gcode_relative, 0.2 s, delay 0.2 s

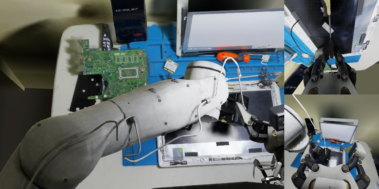R 354 -244 217, 96 13 -25, 13 -99 -2, 120. L 362 -106 20, 1 1 -100, -96 28 0, 14. Camera 188 15 1057, 22 -2 -98, -9 -100 0

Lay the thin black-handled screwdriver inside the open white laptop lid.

T2 G91 G1 X0.2 Y-0.1 Z0.0 A0.0 B0.0 C0.0 S0.0
